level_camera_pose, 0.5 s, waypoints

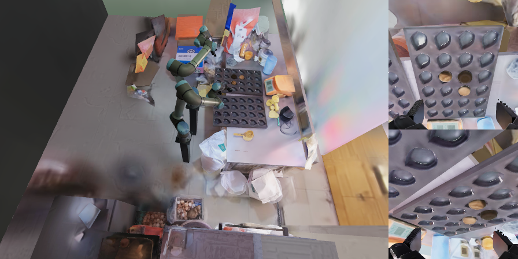R 377 1596 1350, 55 65 53, -70 0 72, 88. L 238 1416 1668, 50 86 -6, 14 0 99, 88. Camera 1828, 0 89 46, 100 0 0
R594899587555565553430500572088 L559854667550586494514500599088

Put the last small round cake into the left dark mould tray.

R596893538567564537451500587088 L559854667550586493514500599087
